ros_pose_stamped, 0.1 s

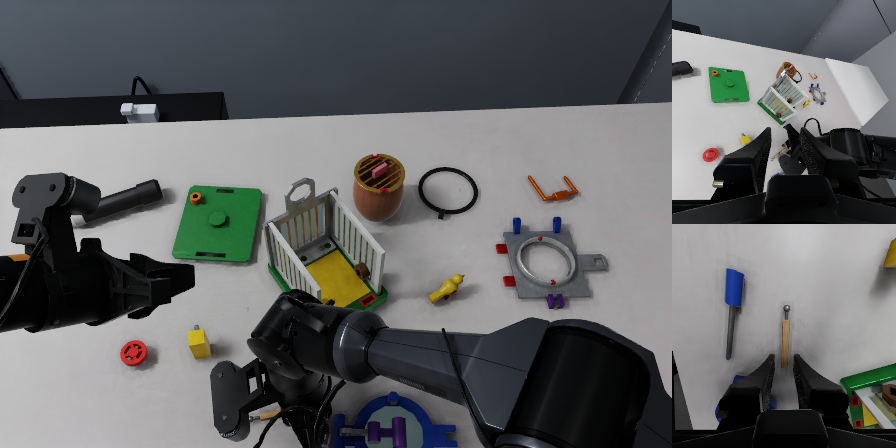R 231 39 15, 0 0 -100, 99 14 0, 25. L 290 160 237, 48 -60 -64, -39 -80 46, 37. Camera -8 16 719, 59 -4 -81, -6 -100 0
right_pose: {position: {x: 0.2306, y: 0.0394, z: 0.0151}, orientation: {x: 0.656, y: 0.755, z: 0.001, w: 0.001}}
right_gripper: {position: 0.0248}
left_pose: {position: {x: 0.2902, y: 0.1604, z: 0.2372}, orientation: {x: 0.897, y: -0.116, z: 0.306, w: 0.297}}
left_gripper: {position: 0.0372}

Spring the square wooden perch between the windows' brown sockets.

right_gripper: {position: 0.0000}
left_gripper: {position: 0.0376}
